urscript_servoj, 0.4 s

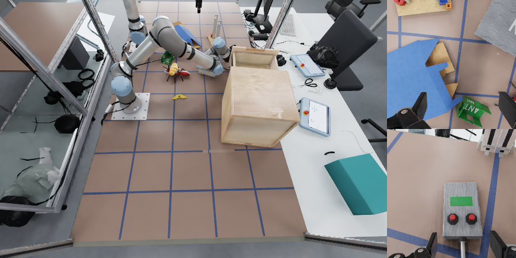R joints 108 -36 73 -164 -92 2, 811 24 32, 57 16 -81, 28 -96 0, 69. L joints -86 -92 -87 -94 87 -2, 500 265 347, -3 -4 -100, 11 -99 3, 89. Camera 421 -1124 993, 3 49 -87, 100 -3 2
servoj([1.8882, -0.6318, 1.2821, -2.8577, -1.6043, 0.0343]) # right
rq_move(56) # right
servoj([-1.4958, -1.5989, -1.5163, -1.6371, 1.5210, -0.0313]) # left
rq_move(0) # left

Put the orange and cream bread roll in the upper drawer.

servoj([1.8897, -0.7018, 1.3516, -2.8590, -1.6054, 0.0357]) # right
rq_move(54) # right
